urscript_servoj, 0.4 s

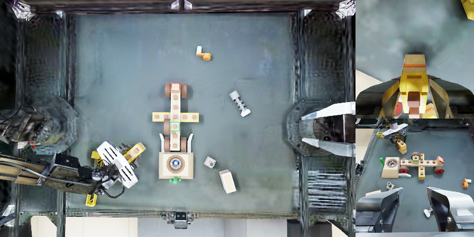R joints -1 -62 40 0 58 0, -3 -259 316, 0 79 -61, 100 1 0, 36. L joints -26 1 40 19 46 99, -91 164 40, 17 -18 -97, 76 65 1, 31. Camera -1 1 700, 4 2 -100, 1 -100 -2
servoj([-0.0092, -1.0817, 0.7029, 0.0019, 1.0094, -0.0031]) # right
rq_move(105) # right
servoj([-0.4589, 0.0145, 0.6942, 0.3379, 0.7950, 1.7233]) # left
rq_move(126) # left

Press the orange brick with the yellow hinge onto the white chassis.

servoj([-0.0267, -1.0555, 0.7107, 0.0187, 1.0016, -0.0231]) # right
rq_move(109) # right
servoj([-0.3699, 0.0973, 0.2614, 0.2853, 1.1899, 1.6115]) # left
rq_move(255) # left
